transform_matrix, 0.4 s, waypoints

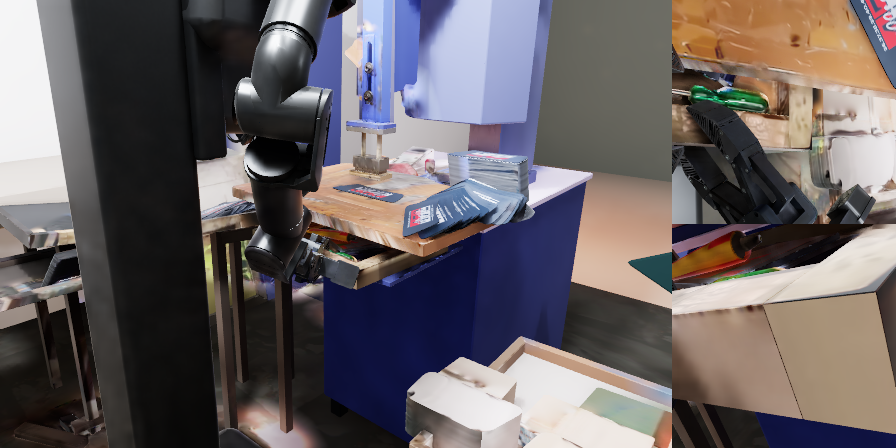R 156 -72 -99, 79 47 -41, -48 4 -88, 56. L 148 -8 51, 13 -61 -78, -99 -3 -14, 44. Camera -658 -868 362, 70 64 -31, 67 -74 0
right matrix: 0.396 -0.476 0.785 0.156 -0.883 0.037 0.468 -0.072 -0.252 -0.879 -0.405 -0.099; gripper: 0.056
left matrix: -0.061 -0.989 0.133 0.148 -0.793 -0.033 -0.608 -0.008 0.606 -0.143 -0.783 0.051; gripper: 0.044

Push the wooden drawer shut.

right matrix: 0.397 -0.475 0.785 0.185 -0.883 0.037 0.468 -0.074 -0.251 -0.879 -0.405 -0.099; gripper: 0.050
left matrix: -0.060 -0.990 0.130 0.148 -0.795 -0.032 -0.606 0.005 0.604 -0.139 -0.785 0.065
